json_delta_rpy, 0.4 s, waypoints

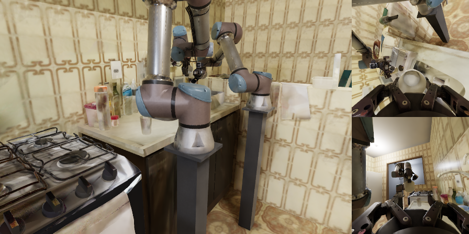R 482 -342 424, -29 95 13, 95 31 -8, 87. L 412 -166 445, 25 -63 -74, -28 68 -68, 77. Camera -404 1016 546, 59 -76 -28, -79 -61 0

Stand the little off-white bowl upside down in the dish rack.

{"right": {"position": {"x": -34.1, "y": 47.5, "z": 44.6}, "rotation": {"roll": 24.1, "pitch": 3.8, "yaw": 2.9}}, "left": {"position": {"x": 8.5, "y": -55.6, "z": 62.3}, "rotation": {"roll": -10.0, "pitch": -4.0, "yaw": 0.3}, "grip": 0.42}}
